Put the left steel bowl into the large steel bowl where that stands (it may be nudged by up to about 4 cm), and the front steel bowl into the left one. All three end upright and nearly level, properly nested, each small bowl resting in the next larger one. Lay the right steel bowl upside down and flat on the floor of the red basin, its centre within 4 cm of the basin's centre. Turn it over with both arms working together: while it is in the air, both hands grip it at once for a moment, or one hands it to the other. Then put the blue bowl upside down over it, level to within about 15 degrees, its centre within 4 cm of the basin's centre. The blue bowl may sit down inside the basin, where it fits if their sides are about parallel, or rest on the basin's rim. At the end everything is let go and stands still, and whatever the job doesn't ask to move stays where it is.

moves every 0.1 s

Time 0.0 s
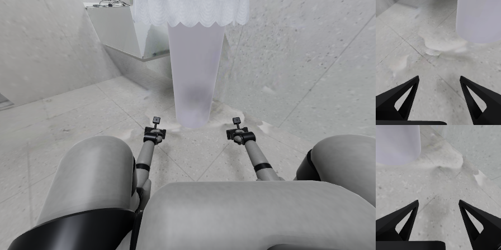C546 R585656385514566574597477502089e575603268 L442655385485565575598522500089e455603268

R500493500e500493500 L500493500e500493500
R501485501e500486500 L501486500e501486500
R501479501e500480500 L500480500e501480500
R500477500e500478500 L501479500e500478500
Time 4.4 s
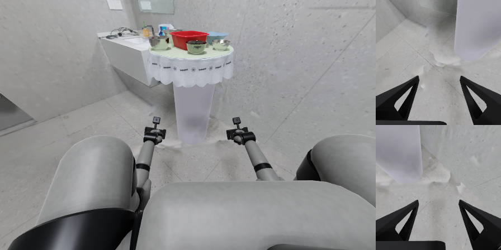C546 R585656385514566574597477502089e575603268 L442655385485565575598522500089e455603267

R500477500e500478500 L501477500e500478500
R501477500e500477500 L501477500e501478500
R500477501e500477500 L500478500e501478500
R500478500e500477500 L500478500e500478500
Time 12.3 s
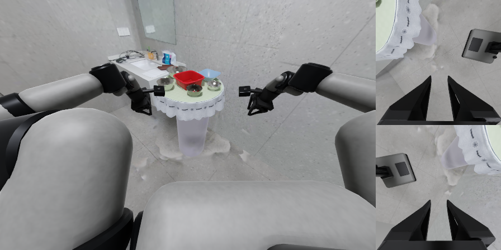C546 R573584356482596522519482596035e620532267 L455584355518596523520519404035e409533264

R496456490495481494500 L503458486493517507500
R499468494497487495500 L499467493496512505500
R498480495498491497500 L501479494497508503500
R499491498499495498500 L500491497499504501500
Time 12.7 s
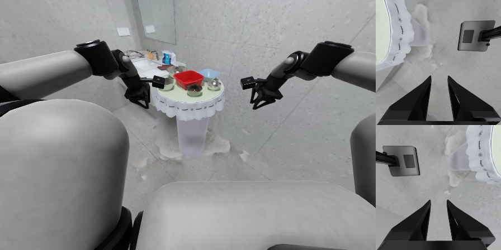C546 R572574352484598514503486599035e619525266 L456573352515598515504515401035e410526263

R501495500 L500496500
R501497501 L499498501
R501498501 L500498501
R501498501 L500498501
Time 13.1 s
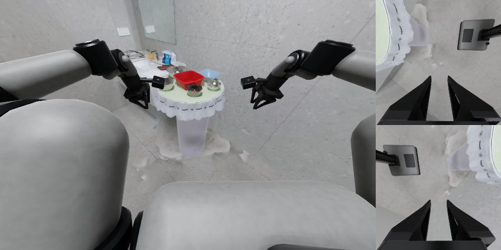C546 R572573352485598514502486599035e619525266 L456573351515598515503514401035e410525263

L500498501
L500498501
hold
hold
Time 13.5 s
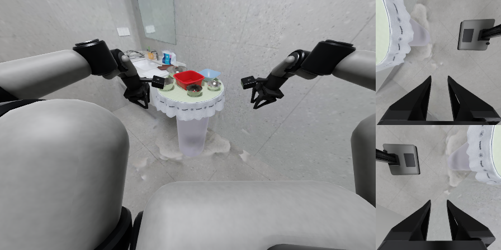C546 R572573352485598514501486599035e619525266 L455573351515598515503515401035e410525263

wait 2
B505500501
B510499501
B515499501
B518499501
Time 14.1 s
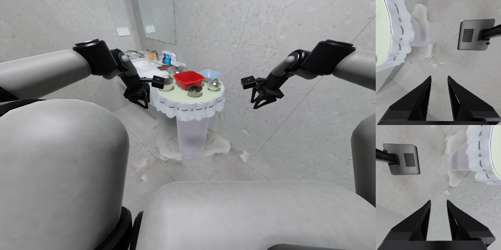C546 R572573353485598514501486599035e619525266 L455573352515598515503515401035e410525263

B519499501
B519499502
B519498502
B519498502
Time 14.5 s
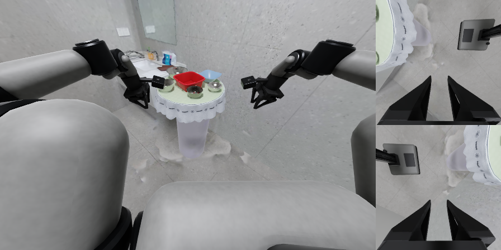C546 R572573353485598514501486599035e619525266 L455573352515598515503515401035e410525263

B519498501
B519498501
B519498502
B519498502
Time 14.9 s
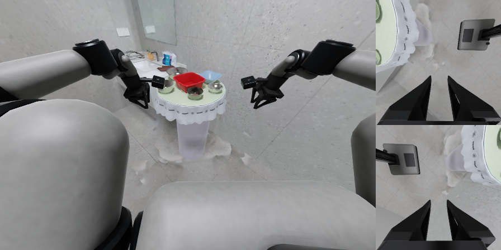C546 R572573353485598514501486599035e619525266 L455573352515598515503515401035e410525263

B519498502
B519498502
B519498501
B519498501
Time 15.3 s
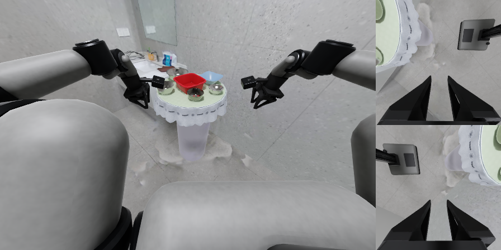C546 R572573353485598514501486599035e619525266 L455573352515598515503515401035e410525263

B519498502
B519498502
B519498502
B519498502
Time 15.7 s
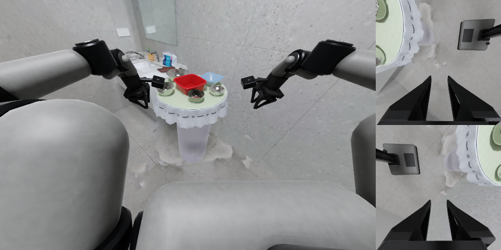C546 R572573353485598514501486599035e619525266 L455573352515598515503515401035e410525263

B519498502
B519498501
B519498501
B519499502
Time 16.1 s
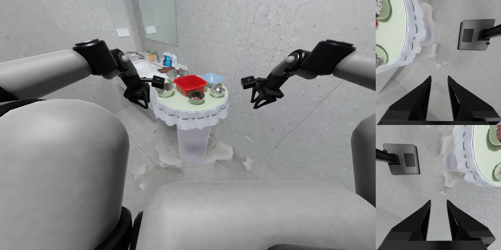C546 R572573353485598514501486599035e619525266 L455573352515598515503515401035e410525263

B519499502
B519499502
B519498502
B519498501
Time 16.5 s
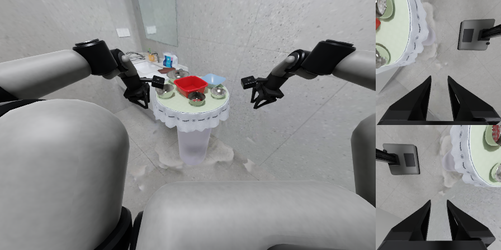C546 R572573353485598514501486599035e619525266 L455573352515598515503515401035e410525263

B519498501
B519498501
B519498502
B519498502
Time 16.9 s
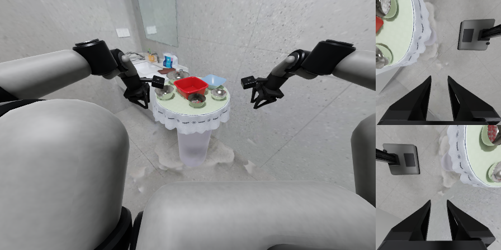C546 R572573353485598514501486599035e619525266 L455573352515598515503515401035e410525263

B519498502
B519498502
B519498502
B519498502
